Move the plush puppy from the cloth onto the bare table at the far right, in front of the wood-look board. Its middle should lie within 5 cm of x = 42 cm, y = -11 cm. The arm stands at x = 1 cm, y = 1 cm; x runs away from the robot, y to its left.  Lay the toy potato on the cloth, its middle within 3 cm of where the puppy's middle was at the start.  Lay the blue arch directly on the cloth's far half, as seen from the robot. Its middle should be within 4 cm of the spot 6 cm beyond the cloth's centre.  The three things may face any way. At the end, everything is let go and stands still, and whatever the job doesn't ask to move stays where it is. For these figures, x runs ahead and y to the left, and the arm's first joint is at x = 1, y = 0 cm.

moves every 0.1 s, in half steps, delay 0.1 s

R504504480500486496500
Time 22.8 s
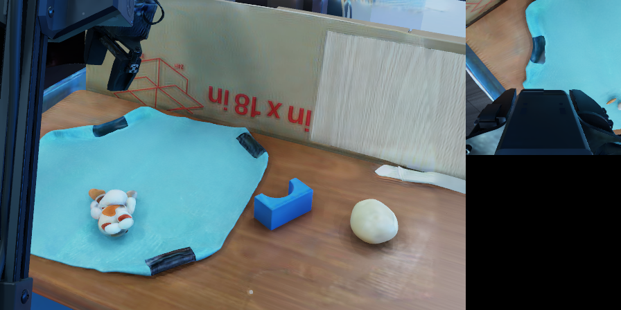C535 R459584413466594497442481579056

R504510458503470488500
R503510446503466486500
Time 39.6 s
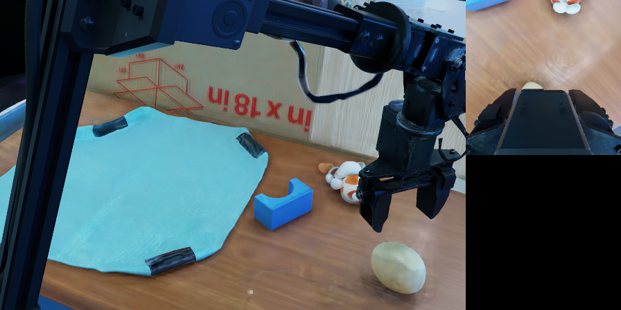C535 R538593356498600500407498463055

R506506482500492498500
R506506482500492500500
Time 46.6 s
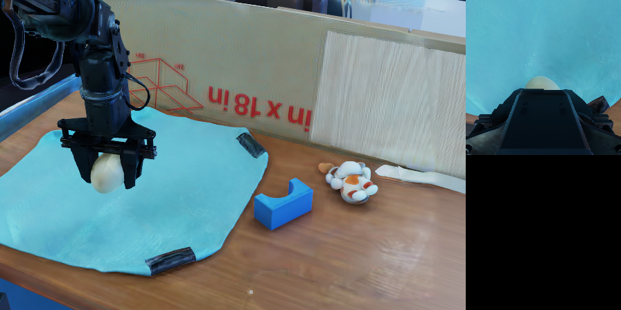C535 R467595374499600502403499524039

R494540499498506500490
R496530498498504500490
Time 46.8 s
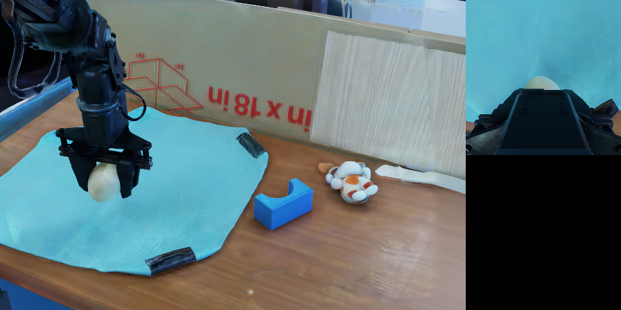C535 R466599374499600501404499526039

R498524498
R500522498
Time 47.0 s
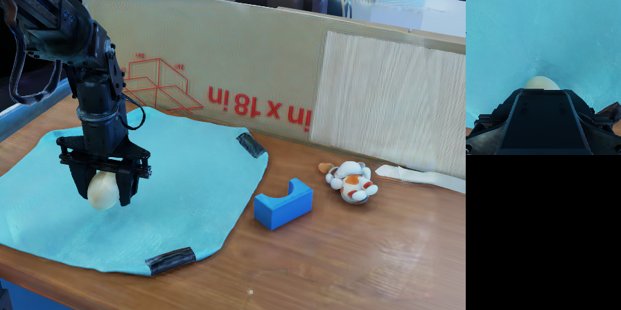C535 R466600374499600502404499527039

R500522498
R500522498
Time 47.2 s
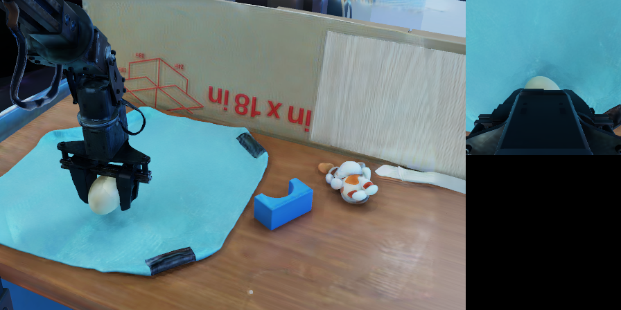C535 R466602374499600502404499527039

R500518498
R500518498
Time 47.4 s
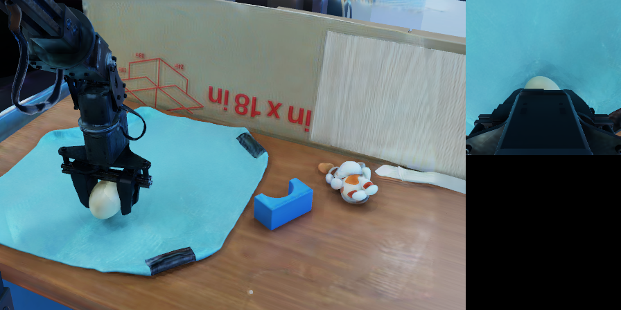C535 R466604374499600501404499527039

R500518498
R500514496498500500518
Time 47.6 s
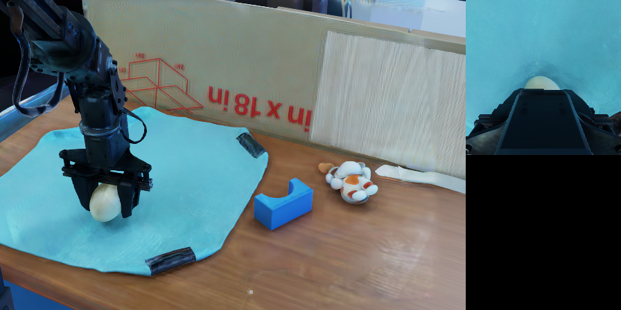C535 R466605374499600502404499527039

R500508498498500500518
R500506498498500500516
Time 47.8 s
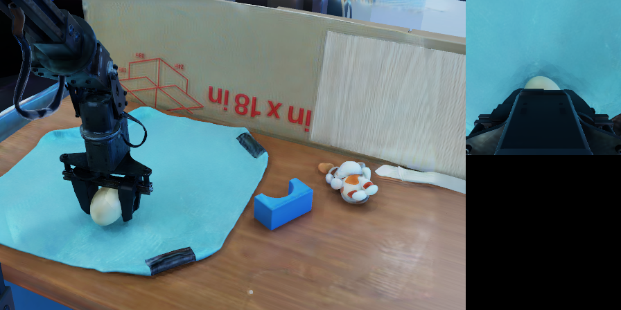C535 R466605374499600501404499527053

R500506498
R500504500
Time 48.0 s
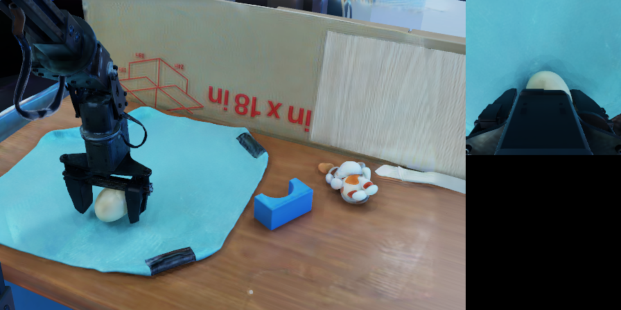C535 R466605374499600501404499527055

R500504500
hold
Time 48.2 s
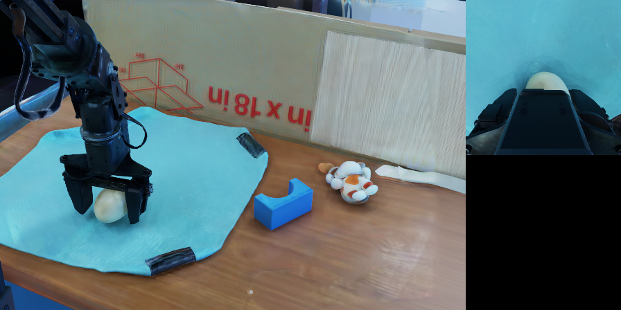C535 R466606374499600500404499527055

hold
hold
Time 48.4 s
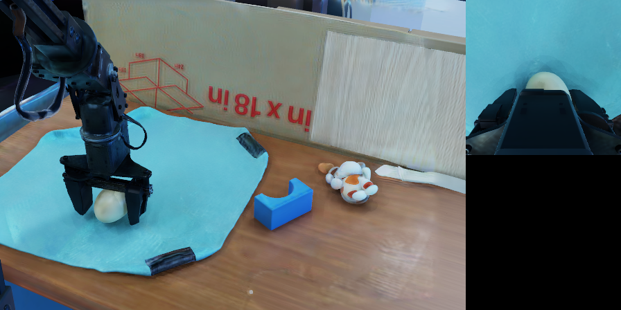C535 R466606374499600500404499527055

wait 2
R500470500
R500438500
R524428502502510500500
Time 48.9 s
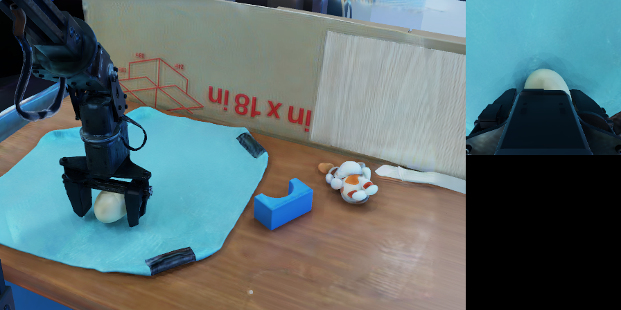C535 R466603372499600496404500527055

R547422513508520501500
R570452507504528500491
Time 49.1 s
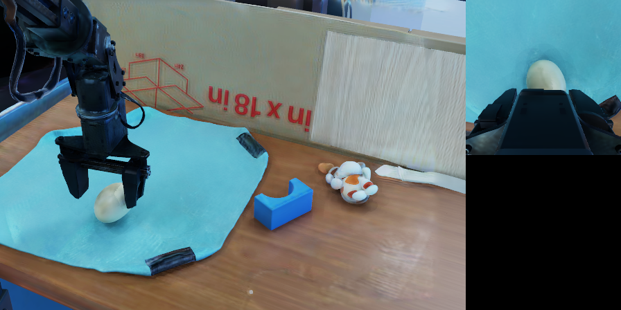C535 R468596373499600497405500531055

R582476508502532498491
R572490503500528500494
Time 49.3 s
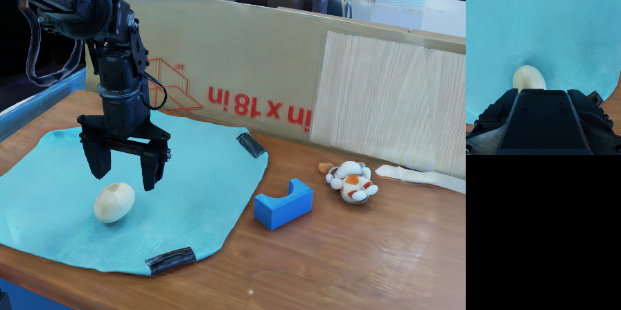C535 R475593374499600500408499540047

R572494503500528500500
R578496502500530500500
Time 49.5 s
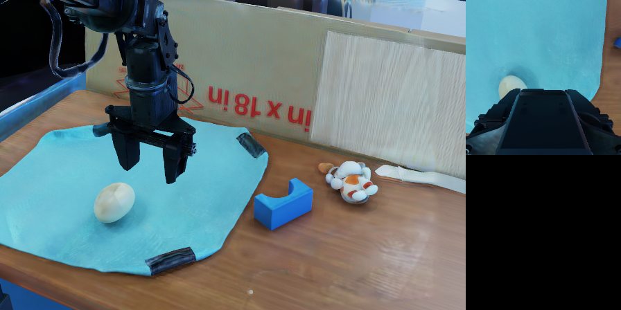C535 R481592374499600501412499547047

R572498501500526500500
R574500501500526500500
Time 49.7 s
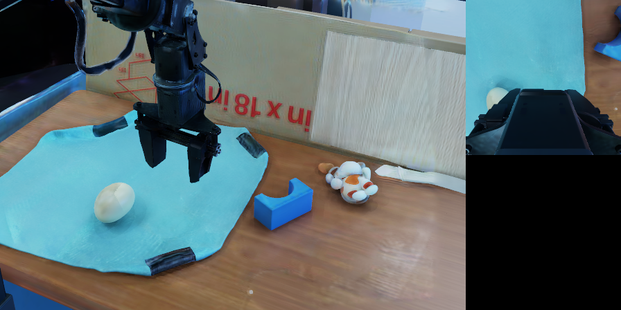C535 R488591375499600501416499555047

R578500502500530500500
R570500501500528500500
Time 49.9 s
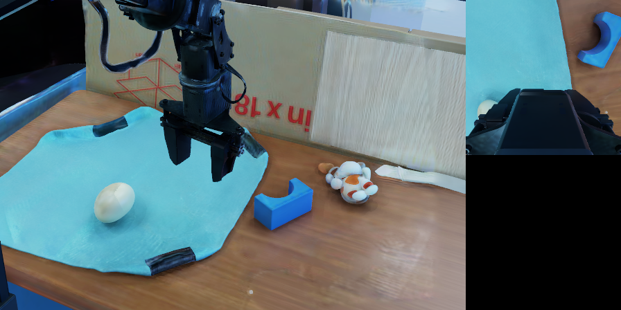C535 R494592376500600502421499562047

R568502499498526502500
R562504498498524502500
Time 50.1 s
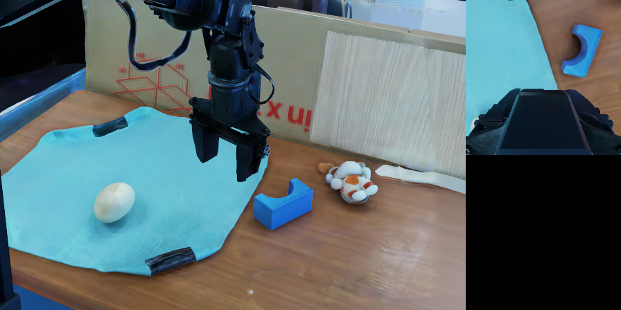C535 R500592376500600501426499567047

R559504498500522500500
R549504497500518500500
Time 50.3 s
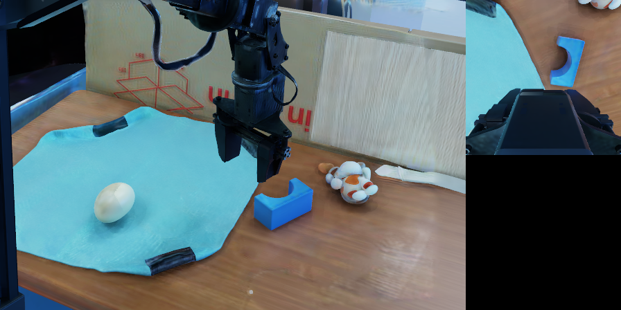C535 R505592376500600501431499573047

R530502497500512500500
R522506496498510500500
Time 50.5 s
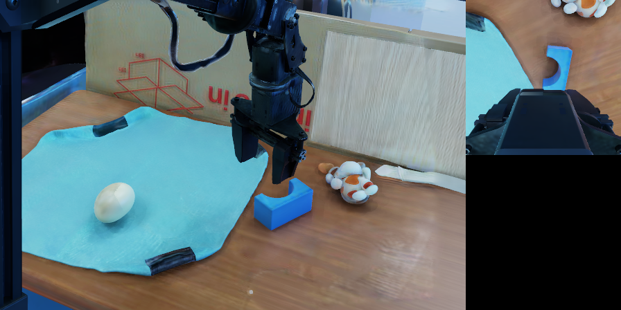C535 R508593376500600501434499575047

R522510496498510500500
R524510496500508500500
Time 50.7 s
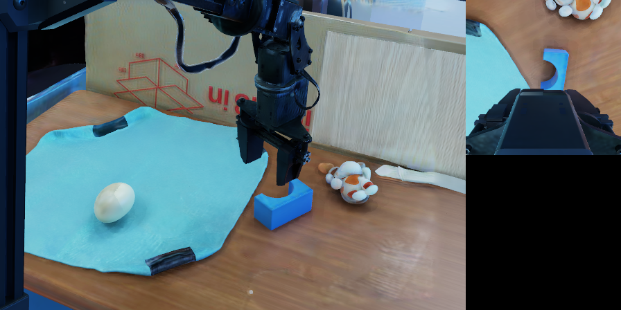C535 R509594376499600501436499577047

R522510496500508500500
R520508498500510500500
